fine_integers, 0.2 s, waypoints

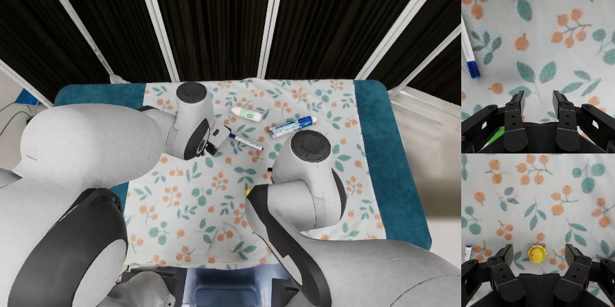R 343 -120 155, 1 -1 -100, -100 3 -1, 68. L 483 124 83, 1 0 -100, -87 49 -1, 38. Camera 154 2 881, 37 4 -93, 10 -99 0
34260,-12044,15495,-21894,22528,-114,6784,48324,12429,8333,-15783,27087,-92,3764

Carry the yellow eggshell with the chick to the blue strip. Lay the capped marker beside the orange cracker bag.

34653,-9606,12808,-21645,22663,-8,6800,50952,7830,7631,-16595,26775,25,3827
